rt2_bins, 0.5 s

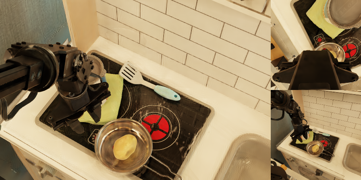R 220 52 100, 5 -2 -100, 93 -37 5, 20. Camera 21 -169 651, 44 28 -85, 54 -84 0

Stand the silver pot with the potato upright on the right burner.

0 114 108 102 130 138 86 149
